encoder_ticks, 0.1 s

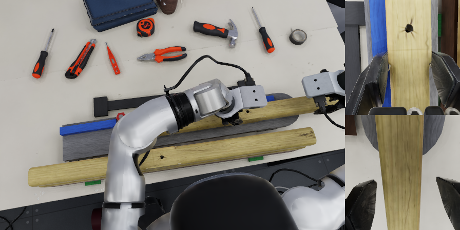R joints -92 -89 109 41 37 -28 76, 237 -356 101, 1 18 -98, 100 -4 0, 65. L joints -107 10 -77 24 -67 55 -29, 240 -148 96, -4 -50 -87, -100 5 2, 43. Camera 86 52 682, 30 -6 -95, -19 -98 0
998,1039,3291,2510,2465,1729,2914,65,829,2156,1169,2318,1282,2676,1716,43

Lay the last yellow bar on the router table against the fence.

918,987,3295,2280,2411,1905,2881,66,859,2272,1181,2176,1251,2701,1763,0
